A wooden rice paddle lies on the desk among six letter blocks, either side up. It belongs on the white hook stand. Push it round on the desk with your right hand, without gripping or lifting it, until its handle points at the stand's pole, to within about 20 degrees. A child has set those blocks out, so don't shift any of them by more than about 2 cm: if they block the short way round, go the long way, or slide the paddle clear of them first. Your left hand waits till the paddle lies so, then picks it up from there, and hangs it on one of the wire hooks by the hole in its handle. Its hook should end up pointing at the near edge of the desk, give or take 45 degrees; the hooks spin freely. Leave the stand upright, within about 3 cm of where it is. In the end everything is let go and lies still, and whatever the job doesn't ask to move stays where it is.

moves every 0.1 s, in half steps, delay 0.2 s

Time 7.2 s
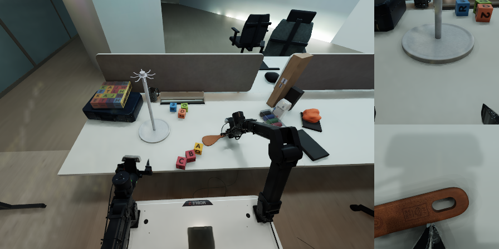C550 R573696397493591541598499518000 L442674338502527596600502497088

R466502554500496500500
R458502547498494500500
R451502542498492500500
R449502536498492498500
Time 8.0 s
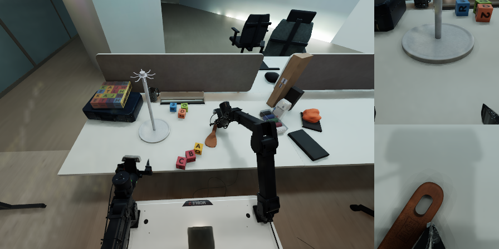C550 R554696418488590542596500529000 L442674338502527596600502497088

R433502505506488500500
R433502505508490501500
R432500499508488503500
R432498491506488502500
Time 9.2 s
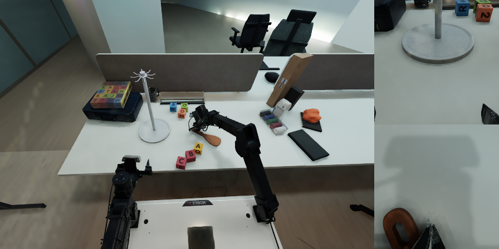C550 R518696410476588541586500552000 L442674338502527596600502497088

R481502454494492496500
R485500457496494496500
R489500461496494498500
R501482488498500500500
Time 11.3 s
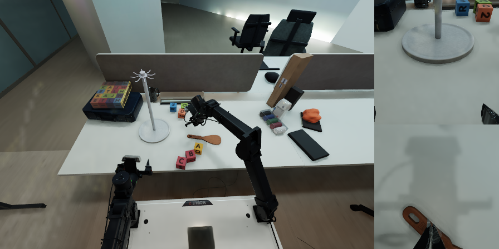C550 R514676398476591535582500558004 L443675338503531595600501497088

R535460491523512510516 L512482523495484486492
R548470477521512510516 L520488524489484483492
R559472468523514510509 L528486528488482479500
R556466474527514510516 L526486528488480479500
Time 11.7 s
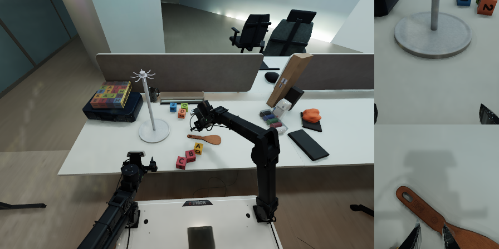C550 R523672390475586544585497553026 L448674342499540591600494504081

R556468474527516510515 L526488528486480479500
R556472472525514510507 L528492526483482481500
R558474470523514510513 L528496524483482481493
R558474470525514510513 L526498522481482481493
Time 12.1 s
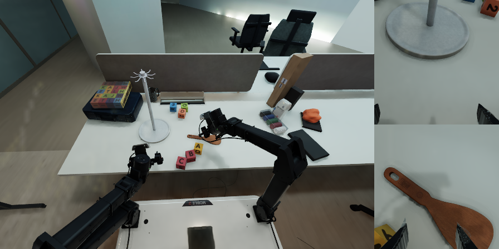C550 R534668382475578558589494546041 L454673348495550586597483515081

R561476468525516510507 L526498522481482481500
R561478468525516510512 L528500522481482483500
R563480469525516510511 L529502520481482483500
R561482468523514510506 L527502520481482483500
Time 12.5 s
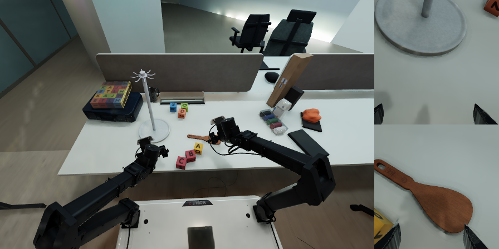C550 R546666374476568570592493538058 L461672353494561579593474527074

R561482466523514510510 L527502520481484483493
R561486466523514510510 L531504520481484483493
R563486465525514510505 L533504518479484482500
R539488483518510507500 L517504509487490489500
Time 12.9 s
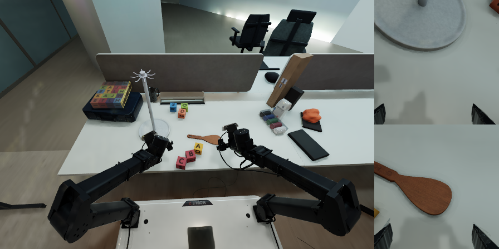C550 R556664366478558578595494532070 L466672357493569572587469538070

R537490483516510505508 L518506507487490489500
R550492472520512507508 L525504514483488487500
R563494463521514508500 L531504520481486483500
R540492479516510503500 L517504509487490489500
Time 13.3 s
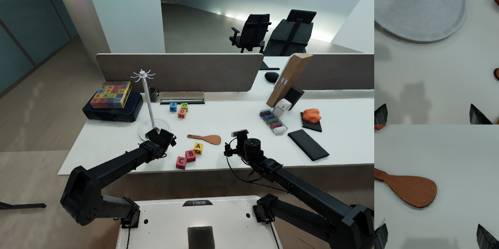C550 R566664359481547586597496524079 L471673361495577563580465549068

R538494479516508503506 L516506507487490489494
R551498468518510505506 L523504514483488487494
R561500460520512507500 L531504518481486483500
R536502475512506503500 L518504507487490489500
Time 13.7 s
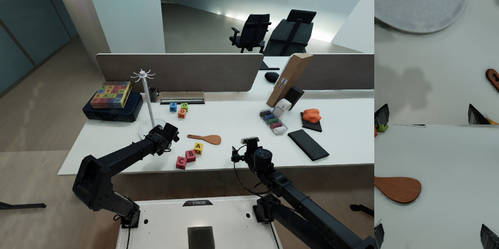C550 R576663353486536592599497516085 L476673365498583556573463557063

R532506474510506503500 L523506512481488487500
R543506467516508503500 L534508525475482480500
R532506478510506503500 L544512529470480476495
R507506492 L546514525468478474495
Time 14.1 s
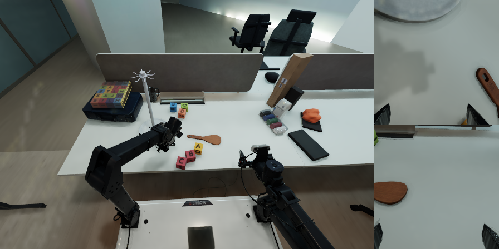C550 R585663347491525596600500510085 L483674370503588547564463567062

L546512523468478474500
L546514523468478474500
R500494502 L546514523468478476500
R500496502 L546516523468478476500
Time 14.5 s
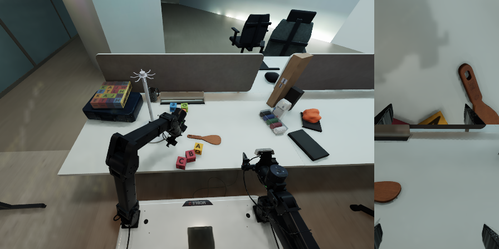C550 R585664346491525596600500509085 L492676377514594531547467582058

R502494500 L546516523468478474495
R502494500 L543516521468480476495
R500496502 L527510508477486484500
R500496502 L522508504481488487500
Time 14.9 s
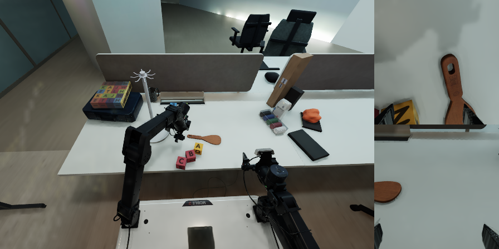C550 R586664346491525596600500510085 L502680384526595516530476592054

R502496502 L523504508483488487500
R502494502 L521506510483490487500
R500494502 L518508503483492491500
R500494502 L510504499486494493500
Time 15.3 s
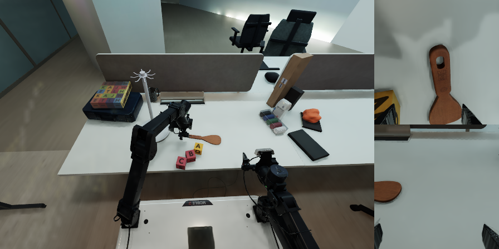C550 R585665346491525596600500510085 L507681387534594510522482596054

R502494502 L508502497488494495500
R502494502 L508502499490494495500
R502494502 L510502499490494493500
R502494502 L510502499488494493500
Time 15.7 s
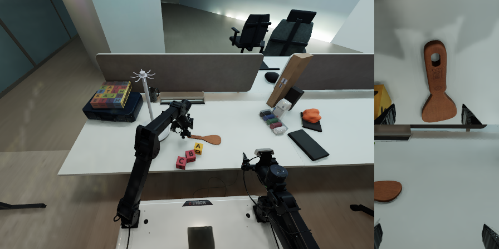C550 R585665346490526596599500510085 L509682389537593507518486597054

R502494502 L510502501488494493500
R502494502 L506502496490496495500
R502494502 L503500492492498499500
R502494502 L501498492
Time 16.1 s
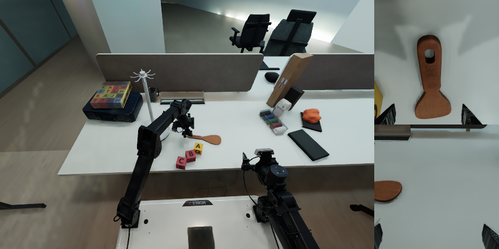C550 R585665346490526596599500510085 L511683390540591504514489598054

R502494502 L499498492
R502494502 L499500492
R502494502 L499500492
R502494502 L499498492
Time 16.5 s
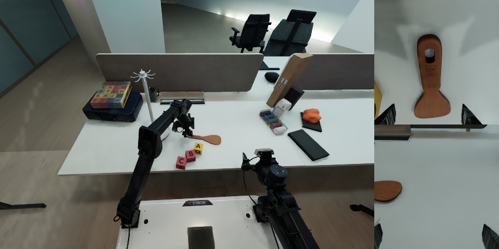C550 R585665346490526596599500510085 L511683390541591503514490599054

R502494502 L499498492
R502494502 L499498492
R502494502 L501498492
R502494502 L499498492
R502494502 L499500492
R502494500 L499500492
R502496500 L499498492
R502496500 L506520494
R504496502 L510536499
R504498502 L514542501496500498500
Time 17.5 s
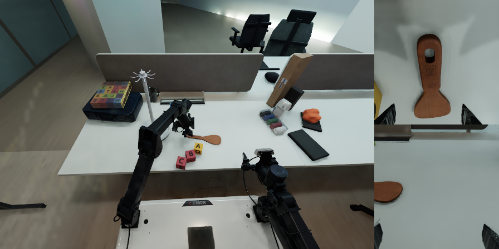C550 R585664346490525596599500510085 L511684391541591504513490599054

R502496500 L510526497
R500496500 L508516497
R500496500 L510516497
L510518497
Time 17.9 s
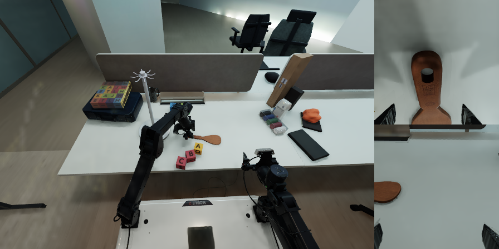C550 R586664346491525596600500510085 L513690391541591503513491599054

L508518495
L505510492
L504510494498500500492
L506512494496500500492
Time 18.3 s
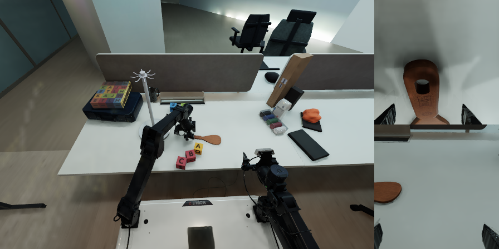C550 R585664346491525596600500510085 L514693392541591503513491599054

L508512495
L506512494
L504506494498502500460
L503504492498502500460
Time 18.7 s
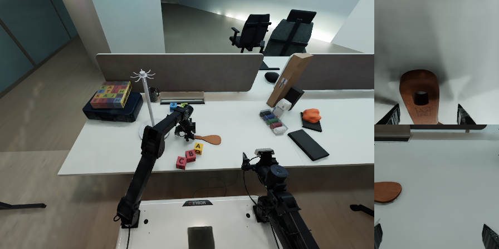C550 R585664346491525596600500510085 L515695392542591503513491599046

L500504494498500502468
L500504494498500502476
L501504492498500502476
L501504492498500502476
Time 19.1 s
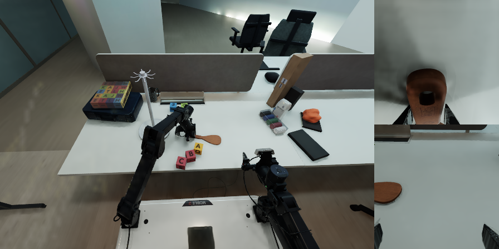C550 R585664346491525596600500510085 L515696392542591503513491599025

L500504494
L501504492
L499504492
L500504494
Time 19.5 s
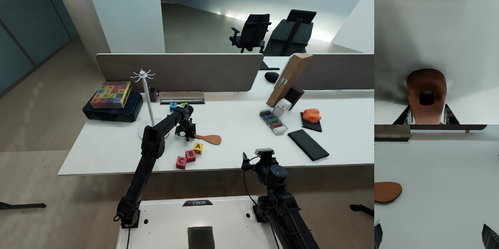C550 R585664346491525596600500510085 L515696392542591503513490599025

L501504492
L499504492
L499504492
L501504492
L501504492
L499504492
L499504492
L501504492
L499504492
L493470483
L488436473
L475400464503504508490
L469378464509510513490
L458388465516516521490
L453408464520518528490
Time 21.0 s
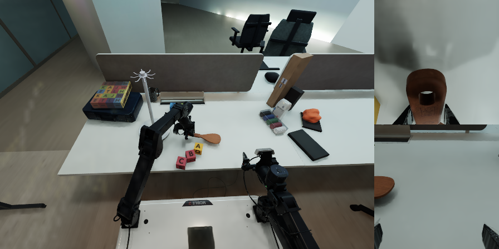C550 R585664346491525596600500510085 L511681389538592505515488598025

L450424470522520532490
L452430474522520532490
L452432476524520532490
L452430476524520532490
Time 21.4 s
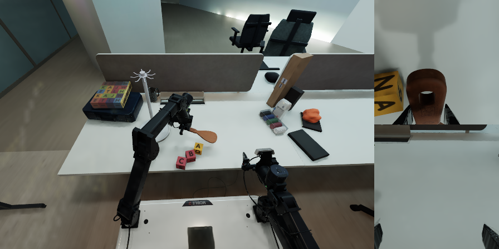C550 R585664346491525596600500510085 L503666385523596515530479593025

L451428478526522534490
L449432478524522534490
L447432478524520534490
L447432478524520534490
